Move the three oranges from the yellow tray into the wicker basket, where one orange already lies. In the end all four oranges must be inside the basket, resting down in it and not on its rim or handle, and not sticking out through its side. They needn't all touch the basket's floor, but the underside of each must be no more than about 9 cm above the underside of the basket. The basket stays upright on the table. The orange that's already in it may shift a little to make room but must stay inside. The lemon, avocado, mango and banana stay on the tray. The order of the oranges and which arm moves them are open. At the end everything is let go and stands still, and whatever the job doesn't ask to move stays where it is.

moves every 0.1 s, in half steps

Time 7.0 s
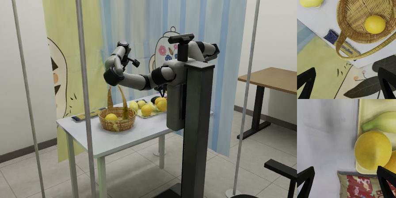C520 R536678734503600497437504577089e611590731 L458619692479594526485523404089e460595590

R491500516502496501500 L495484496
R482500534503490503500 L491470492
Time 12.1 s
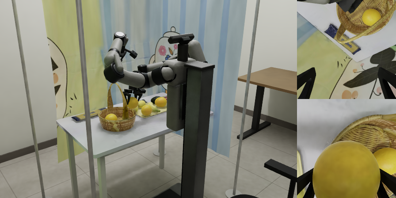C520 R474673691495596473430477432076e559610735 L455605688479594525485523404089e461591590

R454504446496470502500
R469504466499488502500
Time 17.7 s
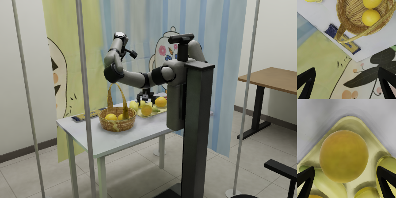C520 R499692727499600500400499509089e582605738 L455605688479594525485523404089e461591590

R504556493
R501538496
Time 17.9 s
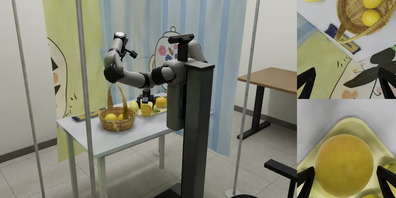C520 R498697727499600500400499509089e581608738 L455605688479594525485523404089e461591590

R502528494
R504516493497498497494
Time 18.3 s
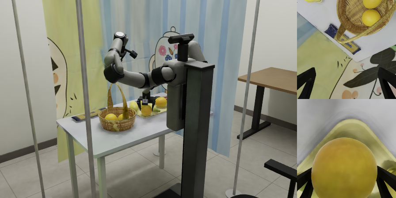C520 R498699727499600500400499509081e581610738 L455605688479594525485523404089e461591590

R504506495498498499488
R504504495498498499488
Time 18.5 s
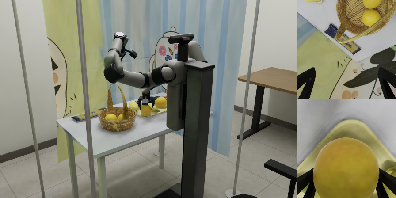C520 R498699727499600500400499509075e580610738 L455605688479594525485523404089e461591590

R504504495498500499488
R504504495498500499488
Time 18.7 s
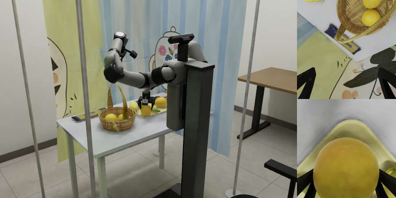C520 R498699727499600500400499509074e580610738 L455605688479594525485523404089e461591590

R504504495498500499494
R504504495498500499494
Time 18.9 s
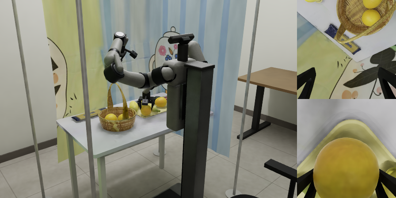C520 R498699727499600500400499509073e580610738 L455605688479594525485523404089e461591590

R504504495498500499494
R504504495498500499504
R503504497
R503504497
R503504497
R503502497
R503502497
R503502497
R503502497
R503502497
R503502497
R503504497
R503488497
R503474497
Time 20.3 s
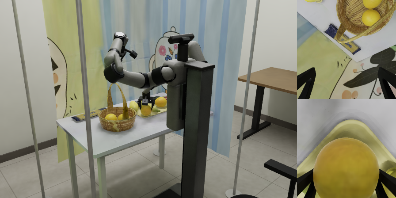C520 R499699726500600500400500509074e581609738 L455605688479594525485523404089e461591590

R492442494500496500500
R480412499503492503500
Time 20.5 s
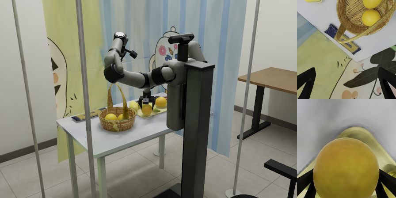C520 R500697724501600498400501508074e581608738 L455605688479594525485523404089e461591590

R451392496506482508500
R434392489508478512500
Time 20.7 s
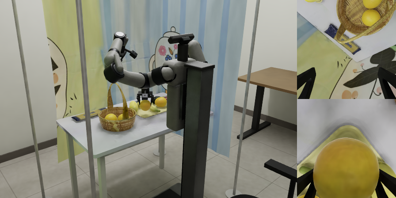C520 R497688723500600499400500502074e581604738 L455605688479594525485523404089e461591590

R411410469507474514500
R393422450505470512500
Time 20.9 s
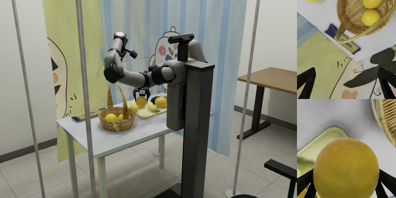C520 R487679718495600500401495490074e575602738 L455605688479594525485523404089e461591590

R380446441505468512500
R377462444508470512500
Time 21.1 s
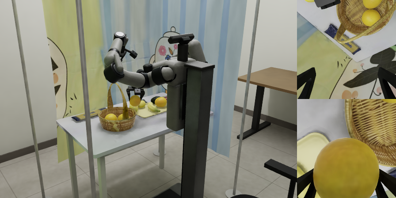C520 R479676713493600500402493482074e569603737 L455605688479594525485523404089e461591590

R391478450507474511500
R404484453505476509500
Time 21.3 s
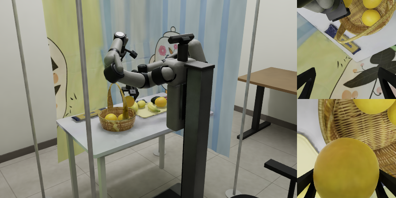C520 R466675706489599501405490470074e558605734 L455605688479594525485523404089e461591590

R431490471505486507500
R453494481503496505500
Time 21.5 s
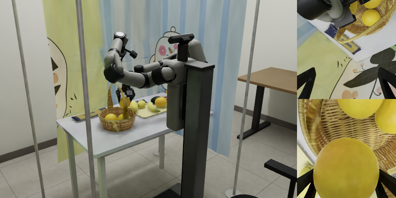C520 R461675703488599501406489467074e553607732 L455605688479594525485523404089e461591590

R473490495
R485488506
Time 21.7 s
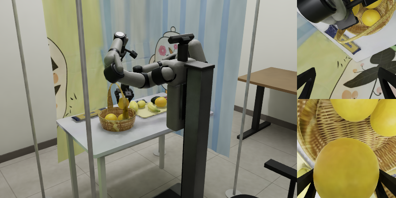C520 R459676702487599501407488466074e551608731 L455605688479594525485523404089e461591590

R489486509
R489486509
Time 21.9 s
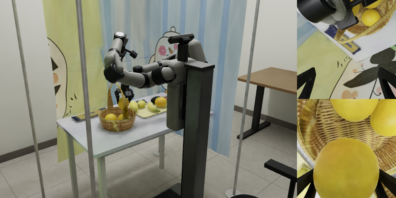C520 R459676702487599501407489466074e551608731 L455605688479594525485523404089e461591590

R489486509
R491488508
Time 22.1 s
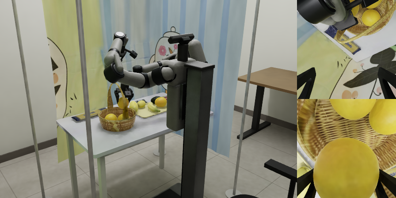C520 R459675702487599501407488466074e551608731 L455605688479594525485523404089e461591590

R496492505
R497494503
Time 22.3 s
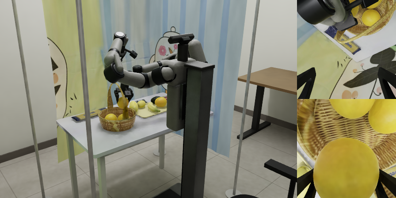C520 R458675702486599501407488466074e551607731 L455605688479594525485523404089e461591590

R497494503
R500496503
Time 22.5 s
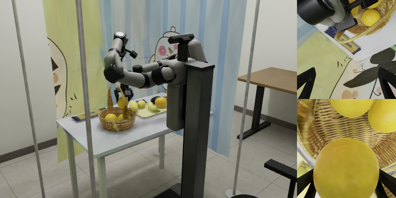C520 R458674703486599502407488467074e551607731 L455605688479594525485523404089e461591590

R500498500
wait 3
R487510497
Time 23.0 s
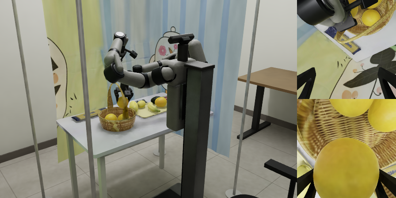C520 R458674703486599502406488467074e550607731 L455605688479594525485523404089e461591590

R470518493
R452542483
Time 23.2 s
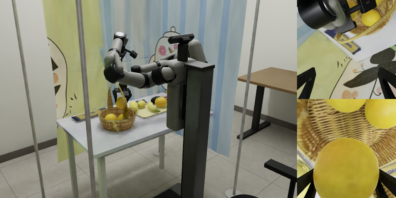C520 R455675704486599504406488468074e549608730 L455605688479594525485523404089e461591590

R444560474
R451570472496496499500
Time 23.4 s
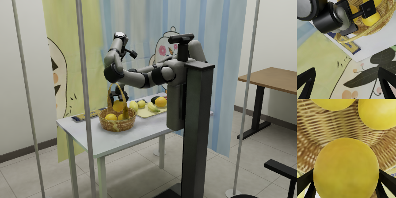C520 R450681703487599504406489468074e543611727 L455605688479594525485523404089e461591590

R458570472494496500500
R468560479496496502500
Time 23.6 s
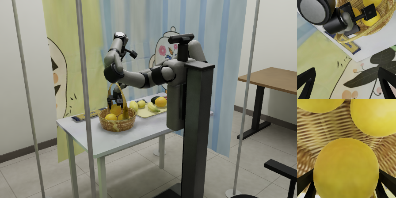C520 R446688702488599504406489468074e539615722 L455605688479594525485523404089e461591590

R479552485
R485536487
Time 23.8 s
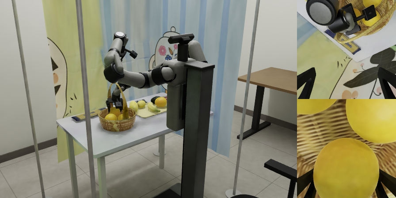C520 R444694702488599504406489468074e536617719 L455605688479594525485523404089e461591590

R491528489
R493514489496496502517
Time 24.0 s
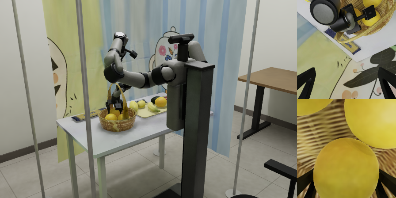C520 R443696702488599504406489467076e535618718 L455605688479594525485523404089e461591590

R495506491496498502517
R495502491497498503511
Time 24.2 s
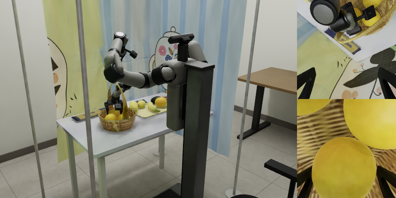C520 R443696702488599503406489467088e535619718 L455605688479594525485523404089e461591590

R498502490
R498504490
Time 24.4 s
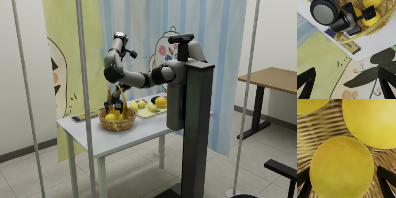C520 R442696702487599503406489467089e535619718 L455605688479594525485523404089e461591590

R499506492
R501504493
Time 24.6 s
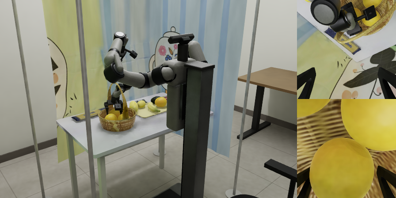C520 R442697701487599503406488467089e535619718 L455605688479594525485523404089e461591590

R500500494
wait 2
R505486497
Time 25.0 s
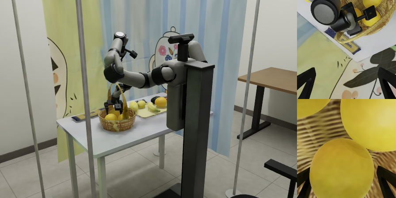C520 R442697701486599502406488467089e535619718 L455605688479594525485523404089e461591590

R511472496
R529450506
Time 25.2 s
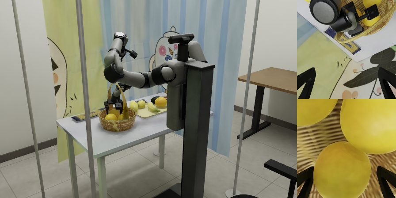C520 R443693699485599501407486465089e537618720 L455605688479594525485523404089e461591590

R546436523
R576436553501514496500
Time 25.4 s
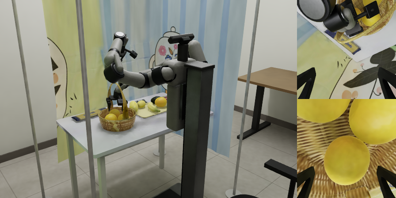C520 R448686700484599500407486466089e542614725 L455605688479594525485523404089e461591590

R597442574501524496500
R613458595501538493500
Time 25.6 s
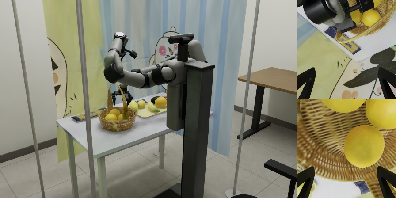C520 R457680707485599501404486475089e551610731 L455605688479594525485523404089e461591590

R617468601499546492500
R615478599496554492500
